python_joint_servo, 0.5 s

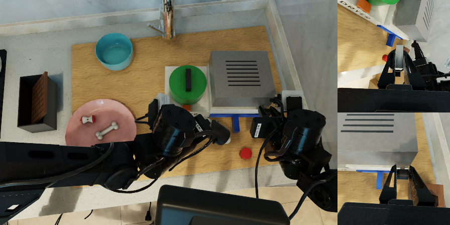R joints 31 95 -45 -36 -24 4, 423 -174 123, 78 9 -62, 12 -99 0, 20. L joints -55 102 -65 -17 21 -71, 353 -19 164, 58 -52 -62, 36 -52 77, 12. Camera 208 44 702, 30 4 -95, 13 -99 0
right.servo_j([0.542, 1.655, -0.786, -0.623, -0.426, 0.067])
right.gripper.move(0.020)
left.servo_j([-0.965, 1.779, -1.129, -0.292, 0.367, -1.246])
left.gripper.move(0.012)

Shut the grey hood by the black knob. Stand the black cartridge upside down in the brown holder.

right.servo_j([0.530, 1.696, -0.751, -0.669, -0.399, 0.078])
right.gripper.move(0.000)
left.servo_j([-0.870, 1.746, -1.019, -0.516, 0.086, -1.492])
left.gripper.move(0.000)
